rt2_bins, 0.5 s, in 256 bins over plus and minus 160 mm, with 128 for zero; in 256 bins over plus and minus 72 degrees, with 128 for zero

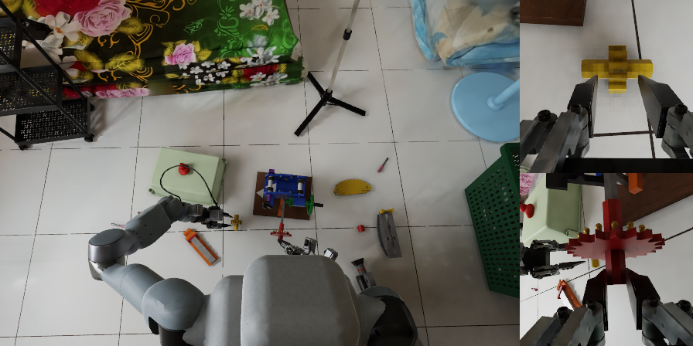R 242 -35 147, 57 58 -58, -6 -67 -74, 17. L 340 173 47, -2 -71 -70, -100 3 0, 35. Camera 59 51 1515, 32 0 -95, 0 -100 0

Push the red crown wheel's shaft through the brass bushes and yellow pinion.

0 128 128 128 128 128 128 248 128 123 122 129 128 127 249
